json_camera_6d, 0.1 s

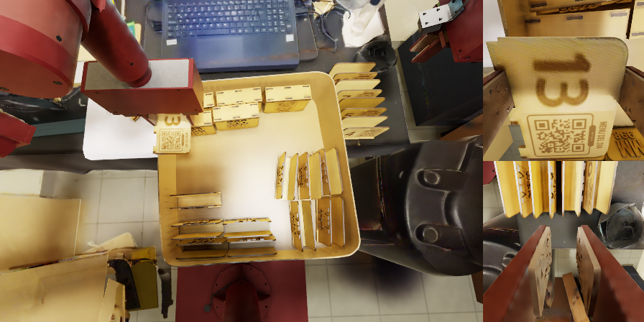R 316 -193 402, 0 21 98, -3 -98 21, 15. L -128 -80 427, 2 21 98, 100 -2 -2, 63. Base. Head 0 78. Camera 558, 0 -21 -98
{"right": {"position": [0.316, -0.193, 0.402], "rotation": [-0.999, 0.031, -0.009, -0.032, -0.976, 0.214], "gripper": 0.015}, "left": {"position": [-0.128, -0.080, 0.427], "rotation": [-0.018, -0.978, 0.208, 1.000, -0.022, -0.020], "gripper": 0.063}, "base": [0.000, 0.000, 0.000], "head": [0.001, 1.360]}

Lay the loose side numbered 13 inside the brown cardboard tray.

{"right": {"position": [0.316, -0.192, 0.402], "rotation": [-0.999, 0.032, -0.010, -0.033, -0.977, 0.213], "gripper": 0.013}, "left": {"position": [-0.087, -0.050, 0.430], "rotation": [-0.017, -0.978, 0.206, 1.000, -0.017, 0.003], "gripper": 0.022}, "base": [0.000, 0.000, 0.000], "head": [0.000, 1.359]}
